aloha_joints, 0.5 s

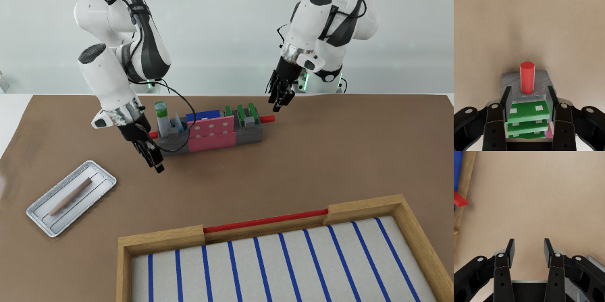R joints -2 0 19 -136 26 155 44, 547 -210 116, 27 28 -92, -69 -61 -39, 46. L joints -33 -34 -12 -165 -20 149 -125, 306 150 120, 18 -25 -95, 97 18 13, 45. Camera 1060 -13 860, -60 1 -80, 1 100 0
[-0.571, -0.587, -0.211, -2.882, -0.341, 2.602, -2.177, 0.51, -0.027, -0.001, 0.330, -2.366, 0.462, 2.701, 0.776, 0.52]

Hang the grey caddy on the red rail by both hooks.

[-0.570, -0.594, -0.211, -2.884, -0.344, 2.597, -2.173, 0.51, -0.041, -0.455, 0.171, -2.791, 0.860, 2.425, 0.769, 0.52]
